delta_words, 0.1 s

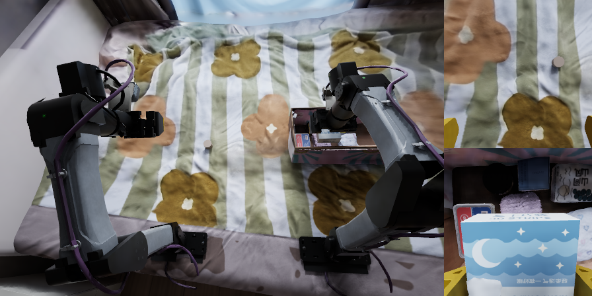R 274 624 343, 7 99 14, 100 -6 -7, 65. L -275 453 294, 2 88 48, 100 -1 -4, 93. Camera 792, -10 90 43, 99 11 0

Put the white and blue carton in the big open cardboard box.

R right 4 down 29 away 6 tipaway 2 tipright 1 close 2 L right 0
